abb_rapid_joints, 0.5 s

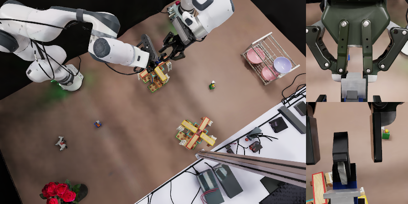R joints 18 -9 27 -111 31 130 -48, 388 -16 497, 10 58 -81, 98 -19 -1, 23. L joints -44 -8 5 -109 -53 120 80, 397 28 542, -12 -79 -60, -99 15 0, 49. Camera 724 -233 1329, -19 12 -97, 53 85 0
T_ROB_R: MoveAbsJ [17.7,-9.2,26.8,-111.1,31.4,129.7,-47.9], vmax, fine, tool0;
T_ROB_R: g_MoveTo 22.7;
T_ROB_L: MoveAbsJ [-44.2,-7.9,5.3,-108.5,-52.9,120.3,80.4], vmax, fine, tool0;
T_ROB_L: g_MoveTo 48.6;

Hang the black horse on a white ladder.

T_ROB_R: g_MoveTo 0.0;
T_ROB_L: MoveAbsJ [-44.2,-8.3,5.4,-109.0,-52.8,120.2,80.4], vmax, fine, tool0;
T_ROB_L: g_MoveTo 48.3;
